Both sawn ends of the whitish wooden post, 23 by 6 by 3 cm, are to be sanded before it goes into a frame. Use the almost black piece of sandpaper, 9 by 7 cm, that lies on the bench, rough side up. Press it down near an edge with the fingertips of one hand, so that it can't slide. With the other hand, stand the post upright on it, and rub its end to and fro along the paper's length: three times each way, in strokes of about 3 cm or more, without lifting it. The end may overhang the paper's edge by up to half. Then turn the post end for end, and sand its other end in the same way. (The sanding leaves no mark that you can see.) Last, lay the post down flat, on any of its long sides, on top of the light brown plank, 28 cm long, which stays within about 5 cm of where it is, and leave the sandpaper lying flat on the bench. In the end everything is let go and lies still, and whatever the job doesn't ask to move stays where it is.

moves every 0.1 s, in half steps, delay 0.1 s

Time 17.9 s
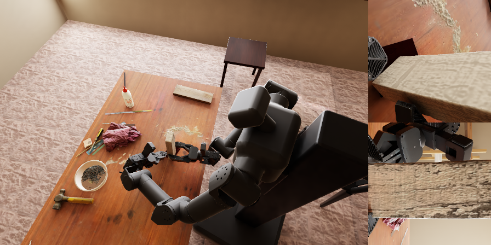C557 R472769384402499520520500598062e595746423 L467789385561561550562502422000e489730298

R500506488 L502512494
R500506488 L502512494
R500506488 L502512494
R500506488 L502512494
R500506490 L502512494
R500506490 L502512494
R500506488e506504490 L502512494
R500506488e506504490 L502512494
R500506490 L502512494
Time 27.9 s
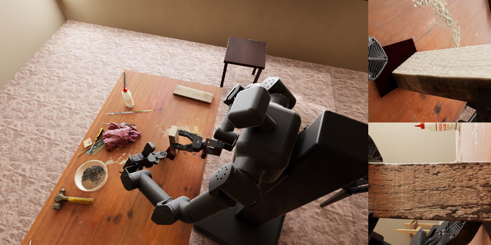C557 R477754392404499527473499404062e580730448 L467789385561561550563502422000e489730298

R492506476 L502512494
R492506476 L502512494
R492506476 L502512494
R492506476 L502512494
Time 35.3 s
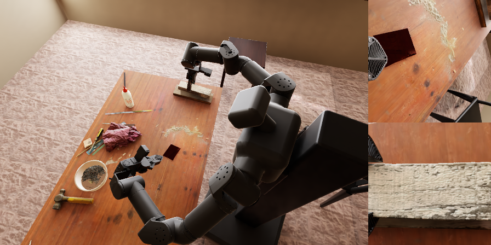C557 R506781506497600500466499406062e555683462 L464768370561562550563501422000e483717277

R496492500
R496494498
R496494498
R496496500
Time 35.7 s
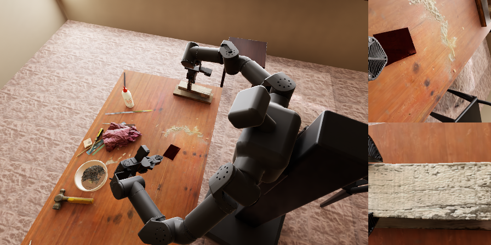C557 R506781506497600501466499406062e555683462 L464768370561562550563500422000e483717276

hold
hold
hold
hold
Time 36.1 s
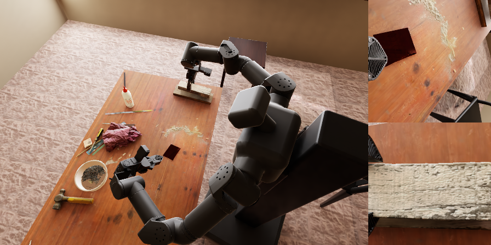C557 R506780506497600501466500406062e554683461 L464768370561562550563500422000e483717276

R494504490500498496490 L500500500500500500540
R488510480498496494490 L500500500500500500540
R486516478498494496490 L500500500500500500540
R496520490500496496490 L500500500500500500540
R502516498 L500500500500500500540
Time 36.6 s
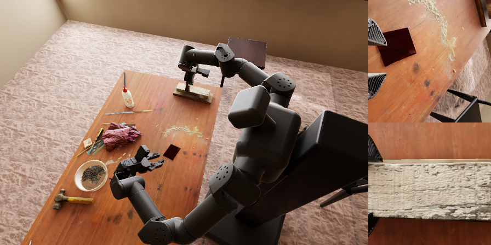C557 R504782503500600500469500405062e550685458 L464768370561562550563500422044e483717276

R500514498 L500500500500500500540
R502512500 L500500500500500500540
R504512500 L500500500500500500531e494488496
R502508500 L500500500500500500519e494488496
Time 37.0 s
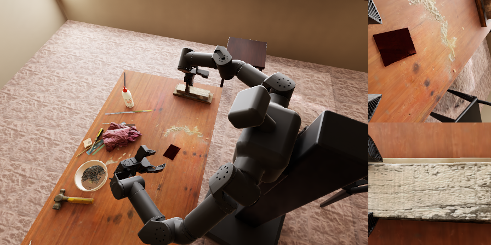C557 R504784503500600500469500405062e548686456 L464768370561562550563501422095e483716276

R502506500 L498502498500500500508
R502506498
R502506498
R502506498
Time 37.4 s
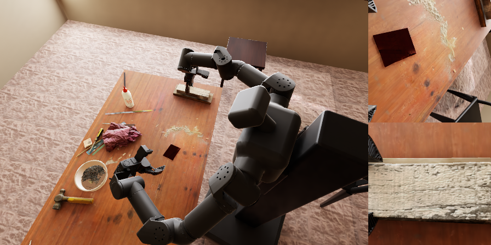C557 R504785503500600500469500405062e548687456 L464768370561562550563501422109e483715276

R502506500
R502506500
R502504498
R502504498
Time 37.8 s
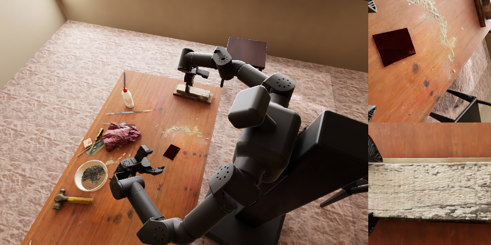C557 R504785503500600500469500405062e548687456 L464768370561561550563501422109e483715276

R502504498e494502494
R502504498
R502504500
R502504498
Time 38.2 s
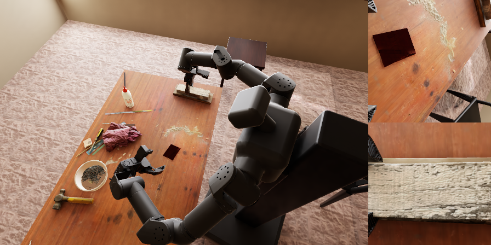C557 R504785503500600500469500405062e548686456 L464768370561561550563501422109e483715276

R502504498
R502504498
R502504498
R502504498500500500540
R502504498500500500540
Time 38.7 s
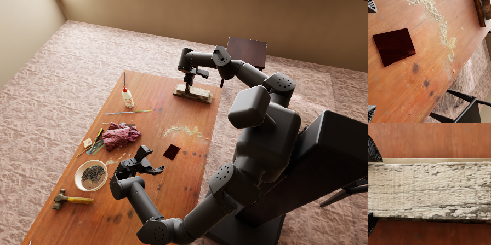C557 R504785503500600500469500405064e548686456 L464768370561561550563501422109e483715276

R502502498500500498540e494504492
R500500500500500500524e492504492
R498500502500500500510
R502496506e496502496
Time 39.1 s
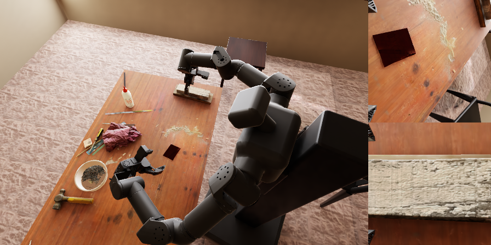C557 R504786503501600499469500405107e548687455 L464768370561561550563501422109e483715276

hold
R498502496
hold
R500492500
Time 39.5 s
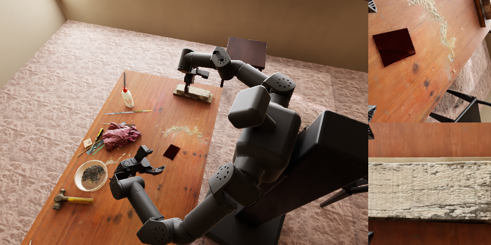C557 R504785503501600500469500405108e547686455 L464768370561561550563501422109e483715276

R500482500
R500458500
R498442500
R500426498
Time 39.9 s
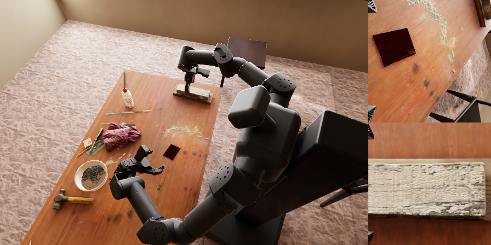C557 R505780503502600500469500405108e550683458 L464768370561561550563501422109e483715276

R504420492
R504440490
R504464488
R504484492
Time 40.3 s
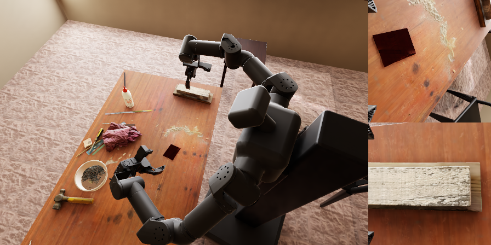C557 R506768501501600500469500405108e556675463 L464768370561561550563501422109e483715276

R498492500e502488502
hold
R500496506
R500498504
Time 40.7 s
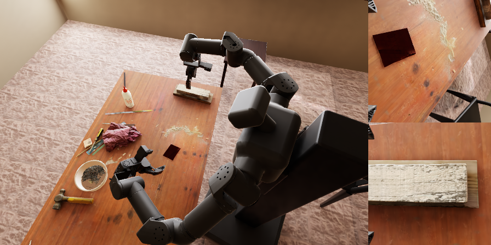C557 R506767500501600499469500405108e558673464 L464768370561561550563501422109e483715276

hold
hold
hold
hold
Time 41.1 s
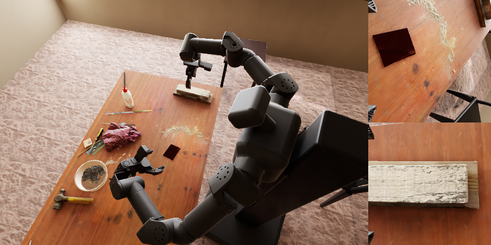C557 R506767500501600500469500405108e558673464 L464768370561561550563501422109e483715276

hold
hold
hold
hold
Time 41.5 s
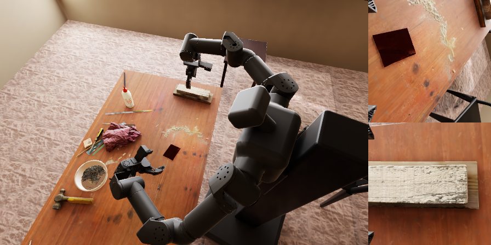C557 R506767500501600500469500405108e558673464 L464768370561561550563501422109e483715276

hold
hold
hold
hold
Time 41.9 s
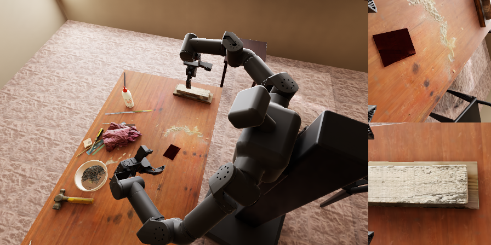C557 R506767500501600500469500405108e558673464 L464768370561561550563501422109e483715276

hold
hold
hold
hold
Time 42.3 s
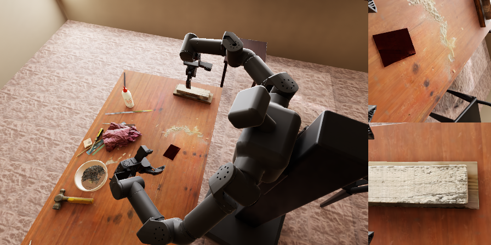C557 R506767500501600500469500405108e558673464 L464768370561561550563501422109e483715276

done
